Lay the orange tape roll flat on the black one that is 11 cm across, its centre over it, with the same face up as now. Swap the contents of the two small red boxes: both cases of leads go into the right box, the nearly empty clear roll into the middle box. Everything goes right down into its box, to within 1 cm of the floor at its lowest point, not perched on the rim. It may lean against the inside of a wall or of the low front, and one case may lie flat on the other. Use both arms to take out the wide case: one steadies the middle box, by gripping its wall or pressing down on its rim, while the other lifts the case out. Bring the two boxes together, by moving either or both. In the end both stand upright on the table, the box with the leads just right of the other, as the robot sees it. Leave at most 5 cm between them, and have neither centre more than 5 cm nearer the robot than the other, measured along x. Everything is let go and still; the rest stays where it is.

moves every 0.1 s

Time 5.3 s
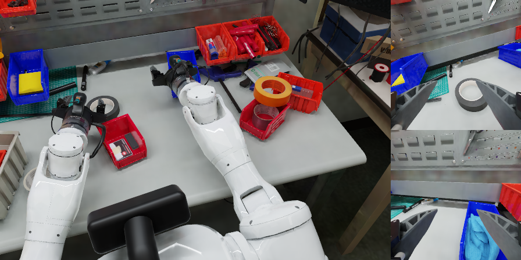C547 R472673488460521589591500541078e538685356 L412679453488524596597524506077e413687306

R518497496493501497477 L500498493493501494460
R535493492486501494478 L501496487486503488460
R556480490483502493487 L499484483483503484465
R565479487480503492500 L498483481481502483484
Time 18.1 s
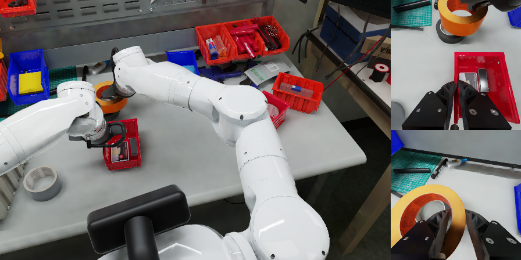C547 R433690471470577557588498548025e520630381 L431692418493589546599499517003e387618321

R466508508
R484506506
R497503503
R505502503
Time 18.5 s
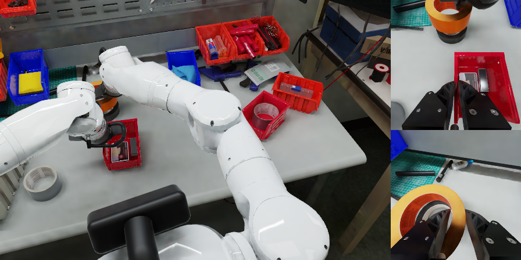C547 R427691473471577557588498548025e509630378 L431692418493589546599499517003e387618321

R501502500
R500502499
R500502499
R500502499
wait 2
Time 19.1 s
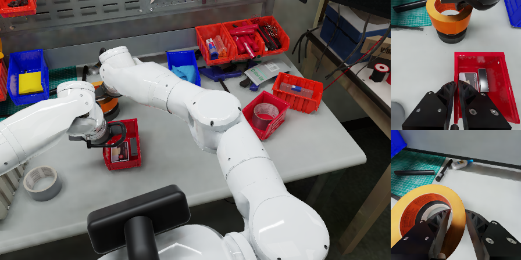C547 R427692473471577557588497548025e509631378 L431692418493589546599499517003e387618321

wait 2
R500506500
R500512499500499500490
R501515499
R502515500
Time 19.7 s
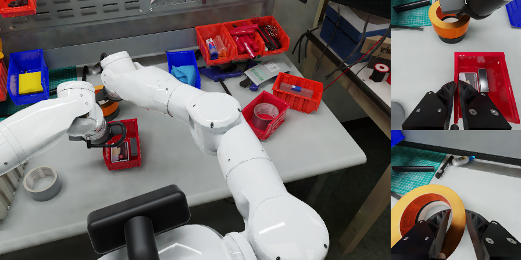C547 R427696472471577556587497549025e509632378 L431692418493589546599499517003e387618321

R502509501
R501503501
hold
hold
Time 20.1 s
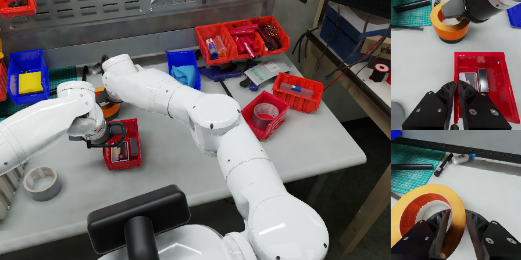C547 R427698473471577556587497549025e509633378 L431692418493589546599499517003e387618321

hold
hold
R500500500500500501517 L500500500500500500526
R500499500500500501517 L500500500500500500526
R505485491500500500515 L500500500500500500519
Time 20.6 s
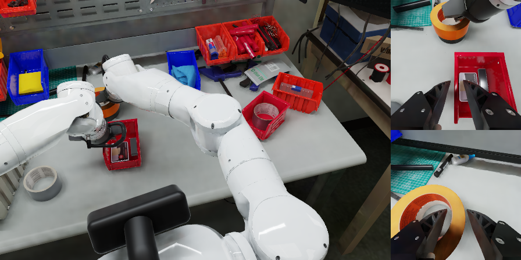C547 R428697472471577557587498548039e512632379 L431692418493589546599499517027e387618321

R509471482
R516462477500498500500
R522463472498497500500 L500499500
R540475475496496498500 L501487493
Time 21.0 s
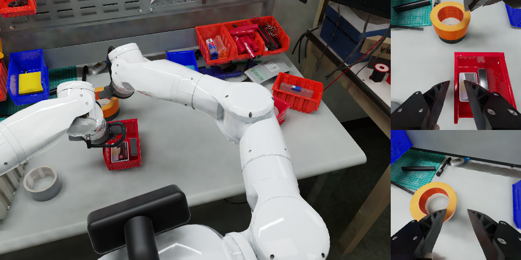C547 R437685463471579554587498550041e527627381 L431692417493589545599499517028e387617321

R550486478495495496500 L502475487
R562496481494495495500 L508471493500500500500
R564498480493494495500 L512476500499500500500
R567499480493494495500e552486486 L521487511497500500500
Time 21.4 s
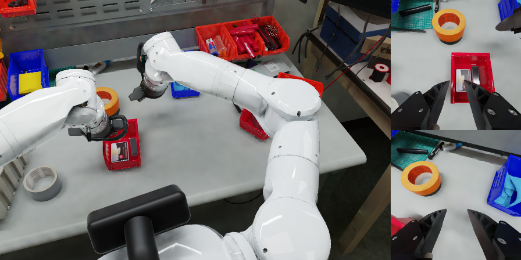C547 R462683456473586544583497556041e549623379 L435683415493590543599499517028e389613322

R566500480493494494500e548477482 L526494519496500499500
R568501481493494493500 L530498522495500499500
R569501481493495494500 L528499523495499500500
R574501483493496493500 L528499522495499500500
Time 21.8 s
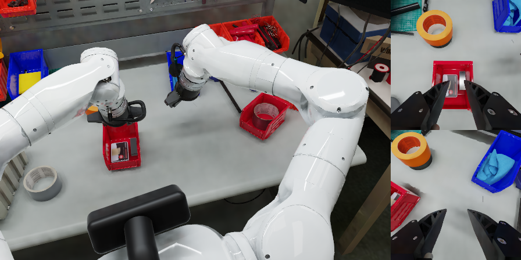C547 R488683448476591532577498564041e564609370 L446682424494593537598500517028e402612332

R575502483492495492500e517451468 L527500521495499499500e539508523
R575501483492496493500e514462471 L515500513e523509513
R575501483493497493500 L507501504
R573502482493496494500
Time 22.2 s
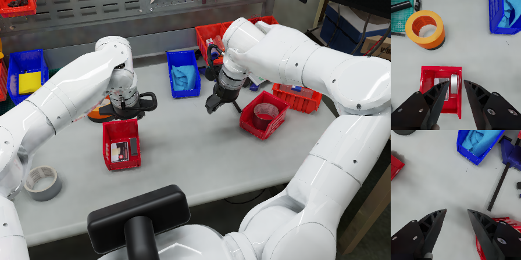C547 R517684441483596521571497570041e571596359 L451682428494594534598500518028e411614337

R568502480492496495500
R555501484493497496500e504485485
R542500489495498497500e496482489
R536501491496498497500
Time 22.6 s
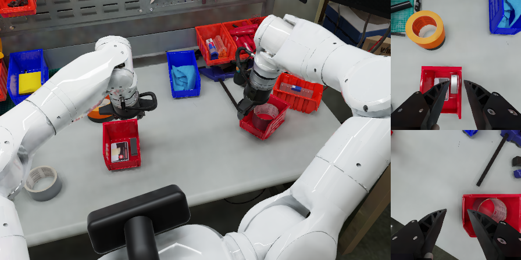C547 R538684435488599512567500574041e573591354 L451682428494594534598500518028e411614337

R531502492497499498500
R516501496e495492497
R504500498e494493499
hold
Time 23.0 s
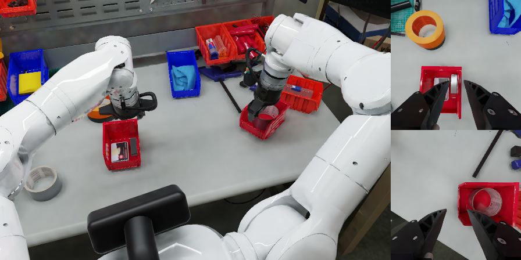C547 R543684434489599510567500575041e572589352 L451682428494594534598500518028e411614337

R501502499
R500502499
R499502499
hold
hold
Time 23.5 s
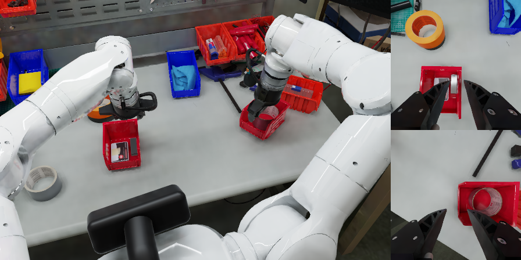C547 R543684433489599510567500575041e572589353 L451682428494594534598500518028e411614337

hold
hold
R501515503500500500479 L504512503
R501530506499499500479 L509523506501502500500
R500538504499500499488 L506532507
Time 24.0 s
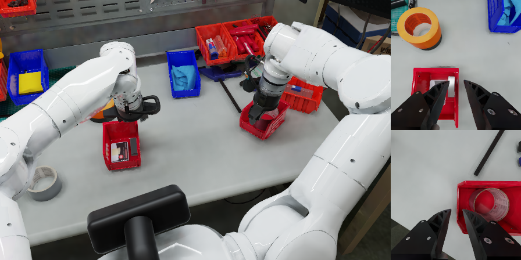C547 R544692435489599510566500575021e572592355 L453687430495594535599499517028e412617338

R497537504 L500533507
R496528500e492505510 L497533508
R497519500e490500508 L498532508
R502508501 L498520504
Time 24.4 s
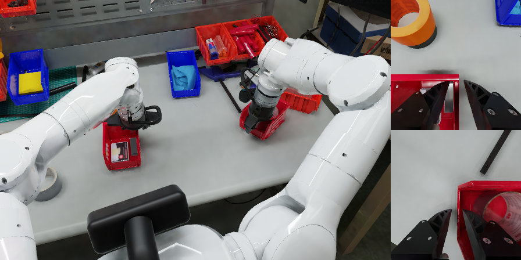C547 R542702436489599509566500575021e570594359 L453699433495594535599499516028e414623340

R502503500 L499508500
hold
hold
R500499501500500500480 L500504501
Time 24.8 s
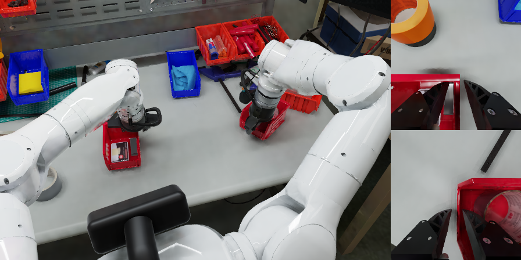C547 R543702436490599509566500575015e570595359 L453700433495594534599499516028e415624340

R500499501500500500480 L500508502
R500500500500499500492 L499512501
L499512501499499500500
Re493494501 L500508495
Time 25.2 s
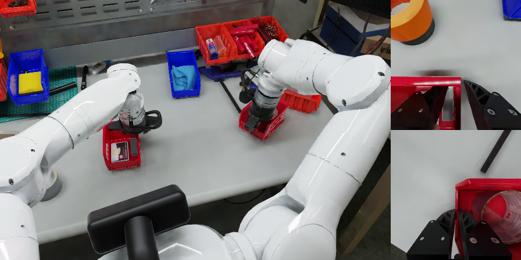C547 R542702436489599509566500575003e570594359 L453704433495594534599499517028e415625340

Re492493501 L502503490
R502500500 L502501488
L501500488
L500492493
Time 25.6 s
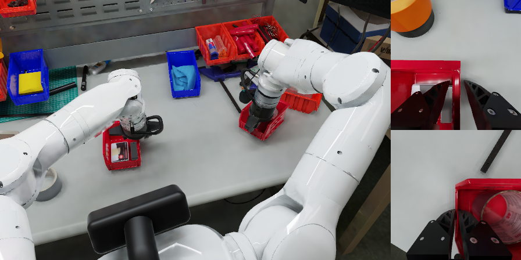C547 R543702436490599509566500575003e568593359 L454704429495594533598500517028e412625339

L500485498
R497489499 L500468501
R494478498e491484494 L500456499
R477478495e488482494 L499451499502501500500
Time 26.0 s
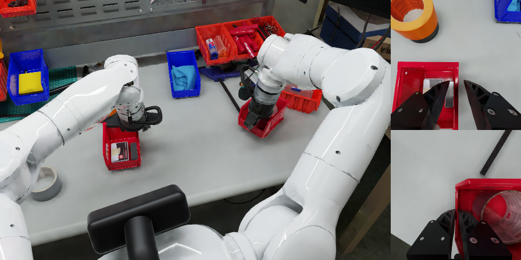C547 R540697435490599509566500575003e566590358 L454692428495594533599500517028e411619338

R464485490501498500498 L498454499502503501500
R448493477500487500498 L492470496501510502500
R439495471500477500498 L487485494500515503500
R434499466500471501498 L482496490499518503500
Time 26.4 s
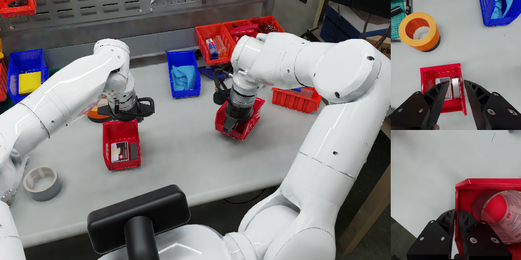C547 R520694426488599507549500587003e560585357 L450682426497594534600503500028e407613335

R435501465500470501498 L483498490500520503500
R436502463499469500498 L482499489500520503500
R436502463499469500498 L483501488499520502500
R438503465500470500498 L472497488499521506500e511430476
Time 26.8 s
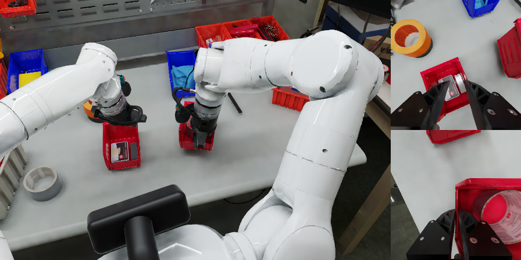C547 R495695412486599501508500600003e551582359 L448683422505594534597504474028e402606330

R440504465500471500498e474502511 L465496486499523507500e506448477
R453510474500480500498e479507513 L464497484498525508500e497468480
R464516483499488501498 L465498481498526507500e492480482
R482517492499495500498 L471499482498522505500e493485485
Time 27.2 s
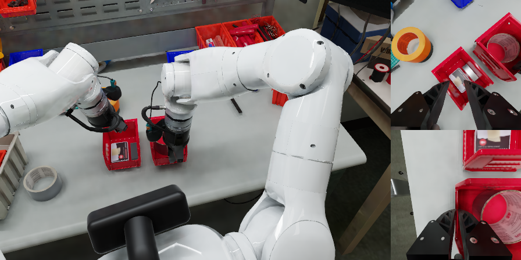C547 R479699403487599498483500599003e543583364 L438682418508595531584510446028e402594324

R491515497 L477500485498519504500
R497508500 L487500493499509502500
R498503500 L495499499
Le503496499
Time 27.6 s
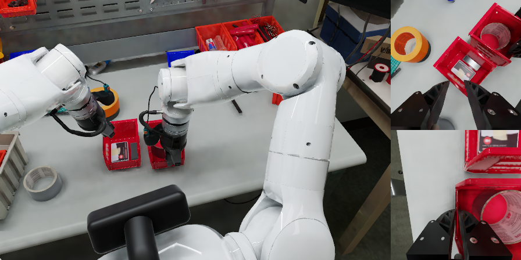C547 R478702403487599497483500598003e541585365 L434682415510595529576511436028e401592321

hold
hold
hold
hold
hold
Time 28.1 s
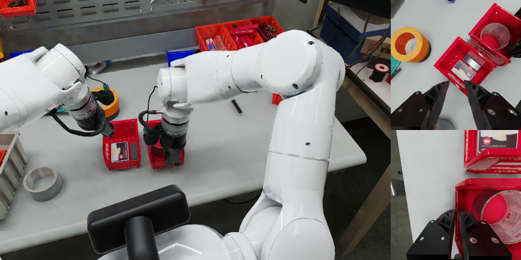C547 R477702403487599498483500598003e541585365 L434682415510595529576512436028e402591321

R500500499500500500523 L500500500500507502540
R500500499500500500523 L500500500500514503540
R497480502500500502516 L499500500499518503535
R494460506500500504500 L498500500499520504516
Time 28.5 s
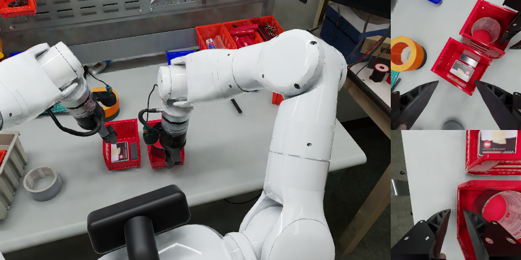C547 R477698403486599496482501598024e541584364 L434682415513596526561513422074e405590322

R487451516500500507500 L497501501500520504506
R483453520499500509500 L498501500499520504500
R471470533498501516500e510517513 L498501500499521504500
R461486545498501523500e508535526 L499501501499521504500
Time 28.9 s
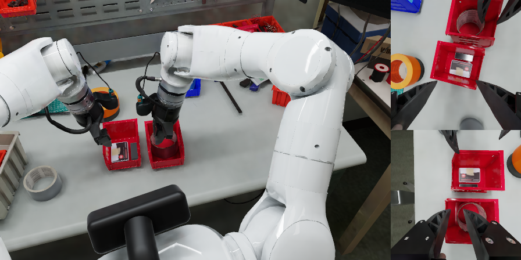C547 R467683413468594494482500598024e543586365 L434682415515597521533515407077e408591325

R455500551495501527500 L498501500499518503500
R451502554494501528500 L499502501499516503500
R460504548496501523500 L499502500500509502500
R470504538497501518500
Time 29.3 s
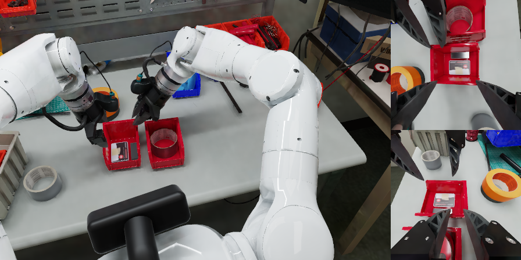C547 R449683431437577488482500598024e539604376 L434682415515597518515515402077e410592327

R484501521498501510500
R497501509
R500498501
R500498500
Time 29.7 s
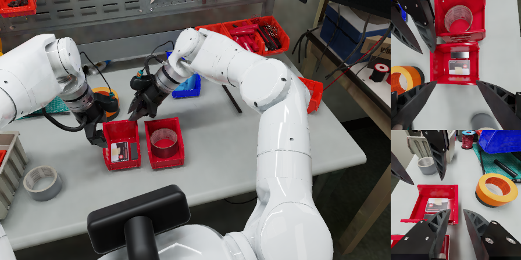C547 R447684435433573488483500598024e536610379 L434682415515597518515516402077e410592327

R500498500
R500498500
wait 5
R498506499 L508511503499499500500
R495513498 L517522506
R494518497 L519531504498499499500
R493519495 L515533502
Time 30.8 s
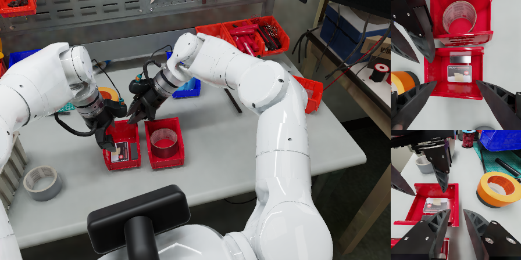C547 R445688435432573488483500598024e535612379 L438690417515597517517515402077e412596330

R496511497 L508531501
R498505498 L504529499
L502518498
L502508498
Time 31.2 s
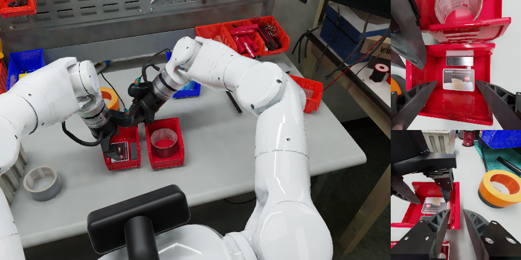C547 R445690434433573488483500598024e535613379 L440699417515597517517514402077e412600333

hold
hold
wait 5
R500500500500500499476 L500505499
R500500500500500499476 L501510499
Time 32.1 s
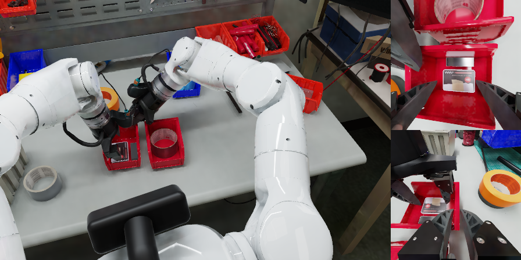C547 R444690434433573488483500598012e535613379 L440700417515597517517514403077e413601333

R501500500500500500488 L500511500
R501500500500500500489 L499509502
R501500500500500500489 L499507502496500500500
R501500500500500500489 L499508500493500499500
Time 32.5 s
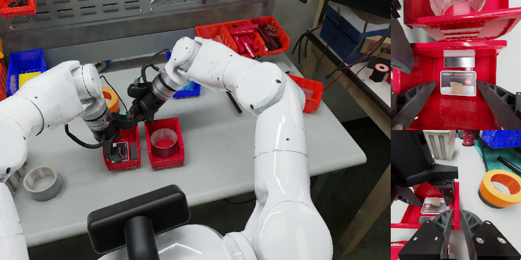C547 R444690434433573488483500598012e535613379 L441703417516598513517510402077e414604335

L499506501496500499500
L498503501
hold
L499501499
L499501499
L499501499
L499501499
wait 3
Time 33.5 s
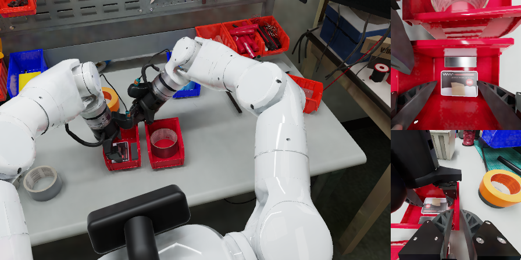C547 R444690434433573488483500598012e535613379 L440704418517598511517508402077e415606337

L499501500500500501460
L499501500500500501460
L499501500500500500460
L499501500500500500460
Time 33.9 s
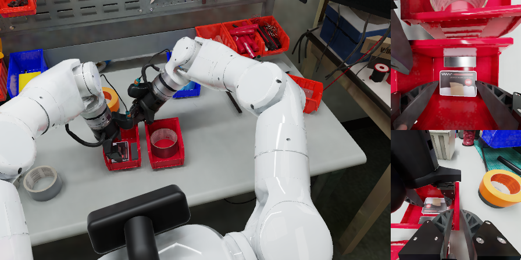C547 R444690434433573488483500598012e535613379 L440704418516598511517508402071e416606337

L499501500500500500460
L499491500
L499481500
L499462502503499500490
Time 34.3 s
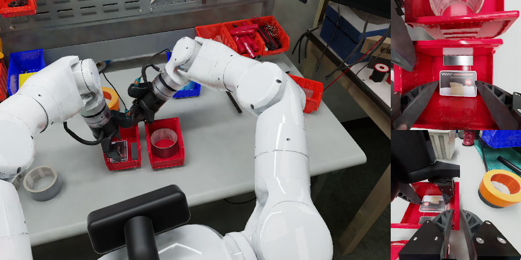C547 R445690434433573488483500598012e535613379 L440700417516598510517507402071e416604336

L500449503505499500490
L501447502505500500490
L502453502504500500490
L502472501
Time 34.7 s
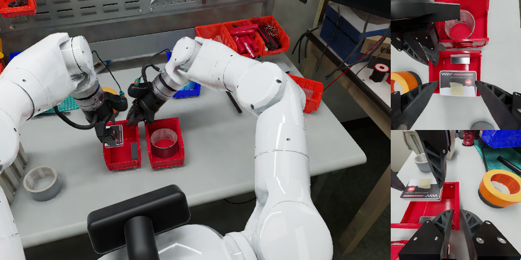C547 R445690434433573488483500598012e535613379 L439683417515598515517512402071e415595331

L502488502
L502497500
L502498501
L502498501
L502498501
L502498501
L501498501
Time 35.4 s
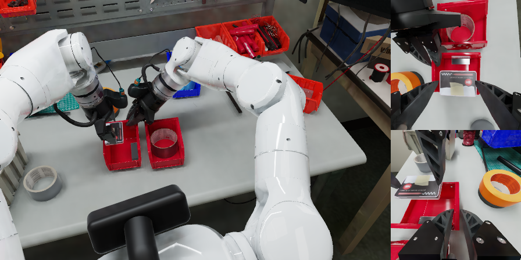C547 R445690434433573488483500598012e535612379 L440682417515598516517513402071e415594330

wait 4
R500499500500500500515
R500499500500500500515
R506490501500500500513
R513481502
